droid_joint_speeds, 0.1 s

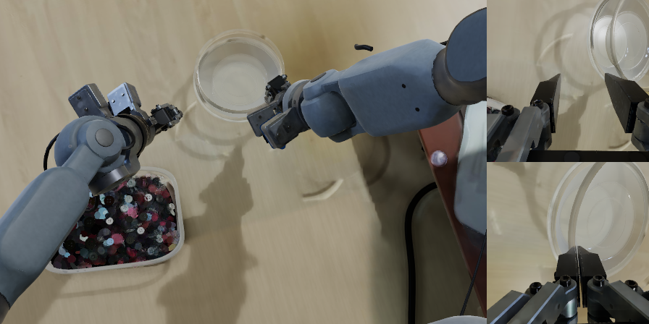R joints 20 76 -119 73 46 -14 3, 562 -102 103, 43 18 -88, 84 28 47, 2. L joints 13 -53 50 -74 -124 22 -29, 560 75 147, 33 -40 -85, 15 -87 47, 39. Camera 110 79 1428, 26 -8 -96, -29 -96 0

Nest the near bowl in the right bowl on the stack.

[-0.19, -0.07, 0.21, -0.16, -0.18, -0.04, -0.09, 1.00, 0.00, 0.00, 0.00, 0.00, 0.00, 0.00, 0.00, 0.60]
